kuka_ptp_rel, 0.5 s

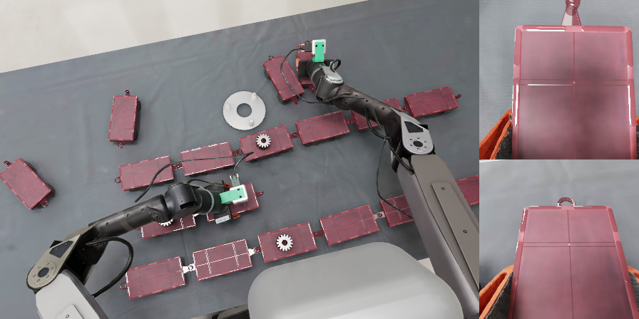R joints 18 163 -136 -70 -39 79, 737 -299 38, 79 -18 -59, -22 -98 0, 75. L joints -14 145 -64 23 55 10, 356 65 31, 0 -50 -86, -100 0 0, 75. Camera 214 82 923, 28 -8 -96, -26 -97 0

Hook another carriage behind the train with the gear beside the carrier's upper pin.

R: PTP_REL {A1 4.00, A2 -14.99, A3 31.27, A4 1.48, A5 -7.30, A6 -3.75}
R: GRIP(61.6)
L: GRIP(61.1)
